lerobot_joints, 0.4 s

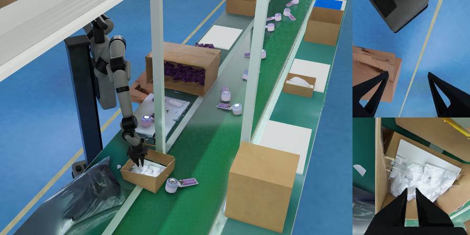R joints -56 99 -120 -63 14 -28 -11, 23 -634 49, 6 -13 -99, 87 -48 12, 19. L joints -40 114 -96 -116 -53 -12 -16, 111 421 7, 0 1 -100, -82 57 0, 89. Torso joints 566. Base. Camera -436 -2118 1449, 33 74 -58, 91 -40 0
{"right_j1.pos": -55.9, "right_j2.pos": 99.2, "right_j3.pos": -119.6, "right_j4.pos": -62.7, "right_j5.pos": 13.6, "right_j6.pos": -28.1, "right_j7.pos": -10.6, "right_grip.pos": 21, "left_j1.pos": -40.4, "left_j2.pos": 113.7, "left_j3.pos": -95.7, "left_j4.pos": -116.5, "left_j5.pos": -53.1, "left_j6.pos": -11.9, "left_j7.pos": -15.8, "left_grip.pos": 99, "t1.pos": 566.0, "forward.pos": 0.0, "left.pos": 0.0, "turn_left.pos": 0.0}

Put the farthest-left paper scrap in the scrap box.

{"right_j1.pos": -53.8, "right_j2.pos": 97.6, "right_j3.pos": -119.6, "right_j4.pos": -61.4, "right_j5.pos": 14.8, "right_j6.pos": -28.7, "right_j7.pos": -9.3, "right_grip.pos": 18, "left_j1.pos": -40.4, "left_j2.pos": 113.7, "left_j3.pos": -95.7, "left_j4.pos": -116.5, "left_j5.pos": -53.1, "left_j6.pos": -11.9, "left_j7.pos": -15.8, "left_grip.pos": 99, "t1.pos": 566.0, "forward.pos": 0.0, "left.pos": 0.0, "turn_left.pos": 0.0}
